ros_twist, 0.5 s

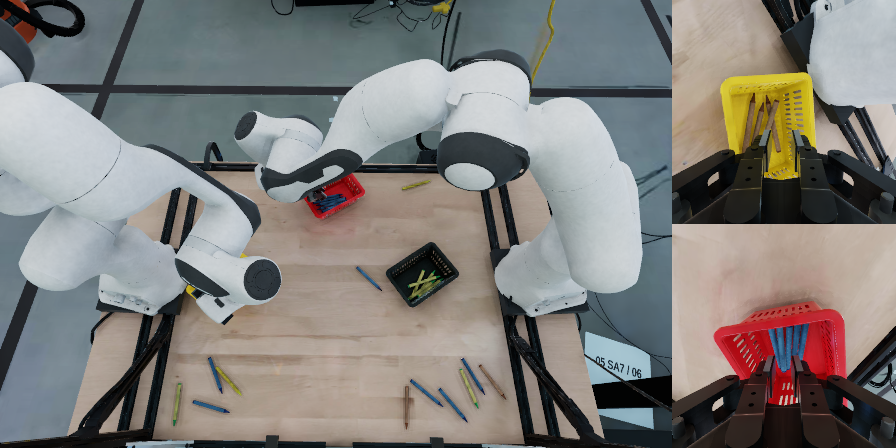R 239 59 77, 4 -43 -90, 95 28 -9, 16. L -28 289 105, 25 48 -84, 57 63 53, 20. Camera -312 4 1016, 44 1 -90, 1 -100 -1

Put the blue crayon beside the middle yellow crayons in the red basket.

right_twist: {linear: {x: -0.001, y: 0.007, z: 0.030}, angular: {x: 0.00, y: 0.00, z: 0.00}}
right_gripper: {position: 0.016}
left_twist: {linear: {x: 0.000, y: 0.000, z: -0.001}, angular: {x: 0.00, y: 0.00, z: 0.00}}
left_gripper: {position: 0.020}
